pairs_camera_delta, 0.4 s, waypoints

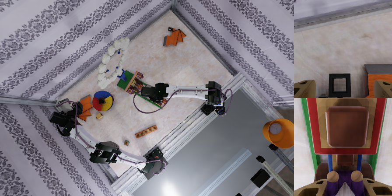R 68 -8 884, 0 11 99, 51 -86 9, 29. L -505 48 887, -31 -56 76, 90 -43 5, 58. Camera 950, -1 -11 -99

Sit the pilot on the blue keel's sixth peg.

R: position x=+2 y=+0 z=+2 rotation rx=+0.0 ry=-0.2 rz=+0.5 grip=-29 | L: position x=-4 y=-2 z=+7 rotation rx=+0.2 ry=+0.0 rz=-0.8 grip=+1
